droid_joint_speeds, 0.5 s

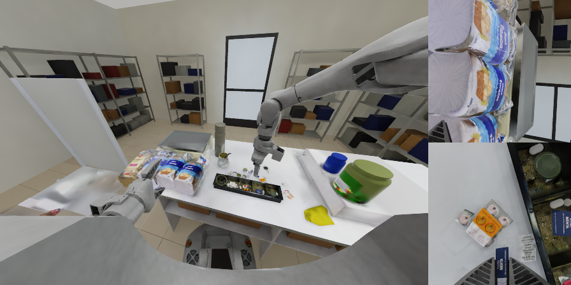R joints 30 -31 -137 -93 -88 56 -17, 249 -211 45, 0 -1 -100, -85 53 -1, 10. L joints 153 -18 -12 -163 -97 21 25, 121 251 187, 93 -1 -36, 36 1 93, 119. Base. Camera -227 25 568, 84 0 -54, 0 -100 -1

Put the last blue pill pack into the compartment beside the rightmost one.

[0.05, -0.01, 0.01, -0.01, 0.02, 0.03, -0.01, 0.94, 0.00, 0.00, 0.00, 0.00, 0.00, 0.00, 0.00, 0.01, 0.000, 0.000, 0.000]
